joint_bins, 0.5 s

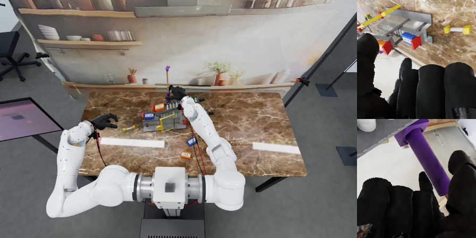R joints -47 -80 50 -66 -28 5 7, 640 56 260, 11 96 -28, -99 12 2, 38, tips 1 -116 210, 12 -168 195, -24 -127 100, -12 -128 91, 9 -120 81. L joints 115 -35 -122 -106 -7 2 -45, 397 356 268, 2 -89 -46, 88 24 -41, 46, tips -35 115 205, -21 168 200, -28 125 101, -16 123 93, 2 118 87. Camera -164 -33 1264, 53 1 -85, 3 -100 0

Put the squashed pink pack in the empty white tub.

125 136 131 119 130 127 132 115 127 129 128 127 127 129 128 128 128 128 128 128 128 128 128 128 128 128 128 128 128 128 125 128 128 128 128 128 128 128 128 128 128 128 128 128 128 128
